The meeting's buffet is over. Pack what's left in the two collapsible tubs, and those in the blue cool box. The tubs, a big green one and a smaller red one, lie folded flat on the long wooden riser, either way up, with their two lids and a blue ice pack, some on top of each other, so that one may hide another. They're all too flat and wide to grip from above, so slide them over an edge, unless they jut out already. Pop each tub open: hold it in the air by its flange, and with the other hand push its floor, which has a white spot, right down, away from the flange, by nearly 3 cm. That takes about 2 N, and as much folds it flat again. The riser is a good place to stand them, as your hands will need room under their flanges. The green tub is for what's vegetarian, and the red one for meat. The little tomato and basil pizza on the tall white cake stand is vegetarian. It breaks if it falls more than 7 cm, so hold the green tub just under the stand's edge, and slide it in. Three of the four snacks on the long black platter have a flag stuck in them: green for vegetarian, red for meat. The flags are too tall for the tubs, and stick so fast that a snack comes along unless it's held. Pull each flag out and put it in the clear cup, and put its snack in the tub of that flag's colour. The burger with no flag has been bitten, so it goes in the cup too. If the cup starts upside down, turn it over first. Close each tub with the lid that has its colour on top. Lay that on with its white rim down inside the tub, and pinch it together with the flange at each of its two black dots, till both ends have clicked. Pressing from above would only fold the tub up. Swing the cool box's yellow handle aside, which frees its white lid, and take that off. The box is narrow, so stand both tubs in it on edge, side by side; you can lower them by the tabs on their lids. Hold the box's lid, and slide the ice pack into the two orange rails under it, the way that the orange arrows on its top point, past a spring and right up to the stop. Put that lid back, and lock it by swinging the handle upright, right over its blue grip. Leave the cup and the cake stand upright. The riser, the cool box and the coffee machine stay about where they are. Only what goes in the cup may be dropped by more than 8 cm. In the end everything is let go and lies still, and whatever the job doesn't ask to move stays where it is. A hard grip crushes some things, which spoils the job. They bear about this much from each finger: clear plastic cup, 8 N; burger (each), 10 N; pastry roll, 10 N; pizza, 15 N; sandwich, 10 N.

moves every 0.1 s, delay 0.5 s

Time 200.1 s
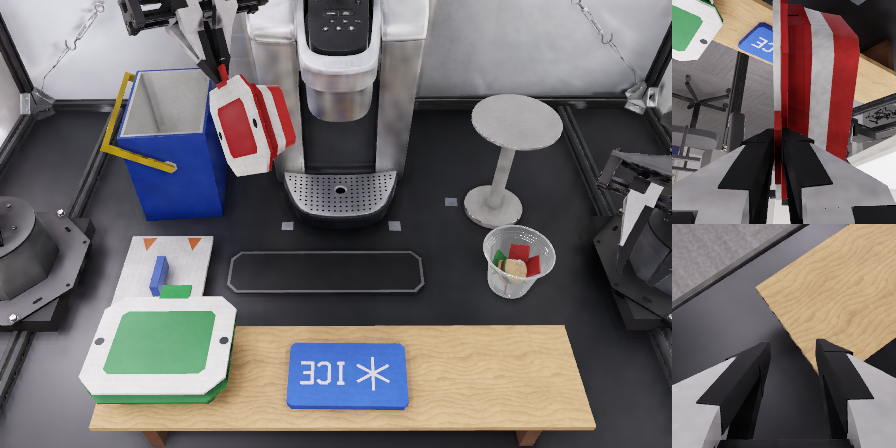C548 R569613339458570442420501560025 L462587386525581447584508553003

R500505500 L464502558524516505498
R500503500 L472505546519512504498
L478508535516509502498
L487515520509505501498
L492520510505502501498
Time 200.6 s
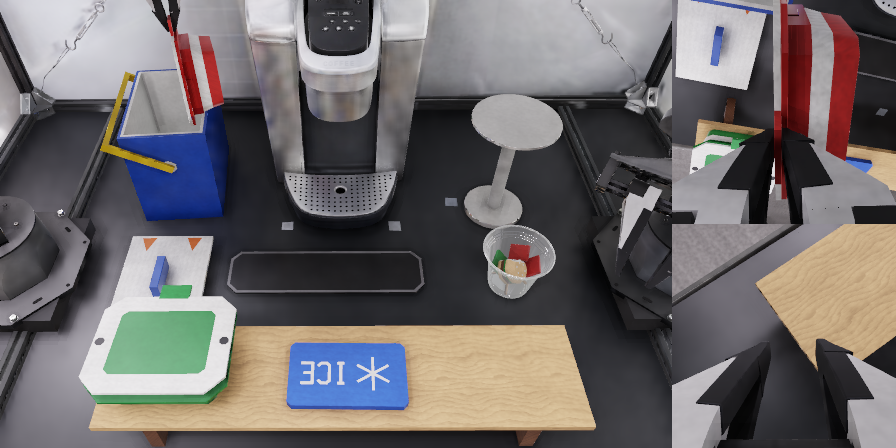C548 R569614339459571443420502559025 L444587413507597478597499525003

L496515505
L497508504
L497503503
L496502503
L496501503
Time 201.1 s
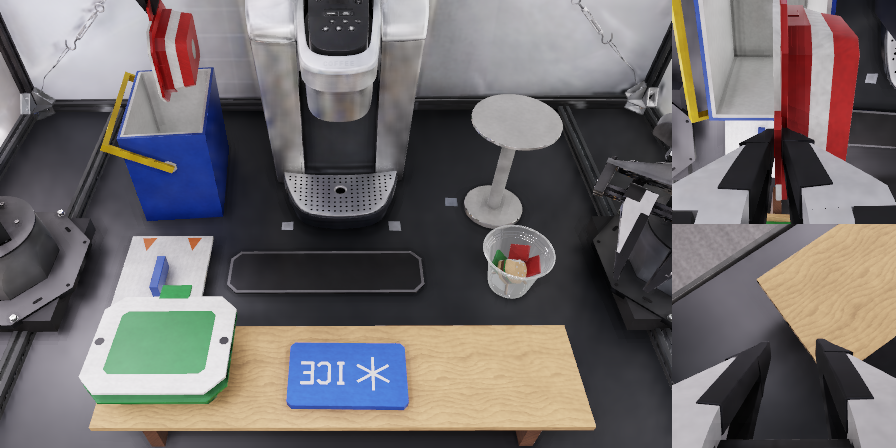C548 R569615339460572443420503559025 L435590427501600498599499510003

L498501503
L498500502
hold
hold
hold
